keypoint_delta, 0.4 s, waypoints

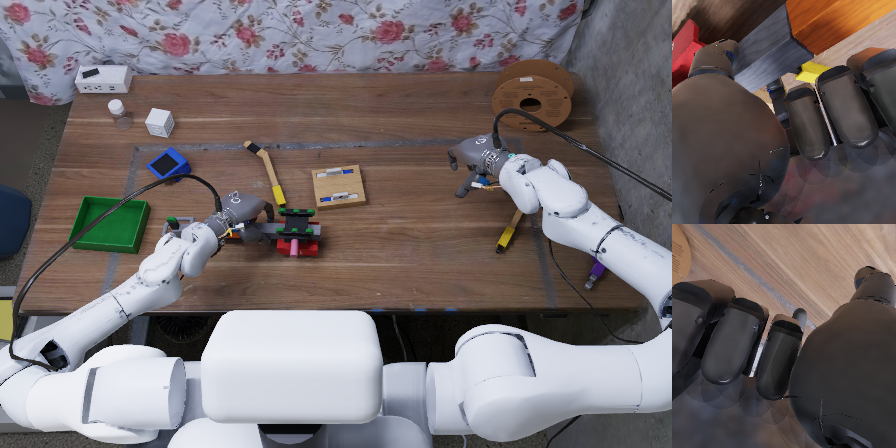R 266 1028 695, 4 100 7, 1 7 -100, 55, tips -60 -130 237, -57 -196 237, -23 -145 131, -4 -146 130, 13 -153 123. L -161 1189 657, 24 97 -1, 0 1 100, 26, tips -58 155 217, -61 192 217, -29 158 121, -10 158 117, 5 162 110. Camera 1252, 0 87 50, 100 0 0

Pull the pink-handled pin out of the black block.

R500500500500500505500500496i500500500 L623482503506498467502498519t500500500i500499500
